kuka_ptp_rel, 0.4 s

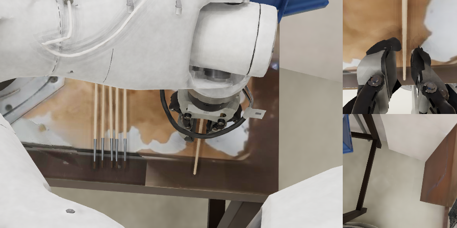R joints -67 -41 79 -135 -50 30 75, 455 -237 298, 81 13 -57, 17 -99 1, 120. L joints 12 -54 13 -102 -19 57 -45, 328 132 26, 0 -1 -100, -8 -100 1, 11. Camera -16 200 845, 40 -3 -92, 7 -100 6

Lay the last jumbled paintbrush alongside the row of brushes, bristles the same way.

L: PTP_REL {A1 0.35, A2 -0.34, A3 0.26, A4 0.64, A5 0.02, A6 -0.39, A7 0.50}
L: GRIP(10.9)
